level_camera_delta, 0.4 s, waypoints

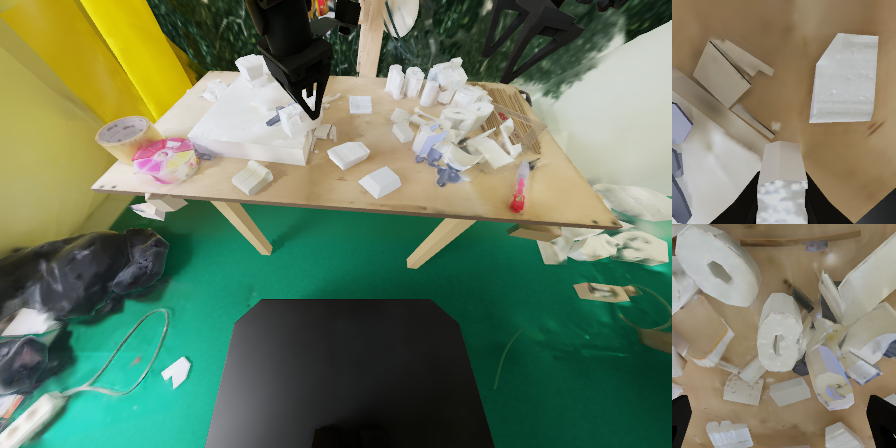R 276 139 398, -11 99 1, -11 -1 -99, 99. L -45 182 334, 15 98 11, 57 1 -82, 20. Base. Camera 277, 0 87 50, 100 0 0

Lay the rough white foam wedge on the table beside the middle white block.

R500500500500500500500 L521509437500500498495 B500500500
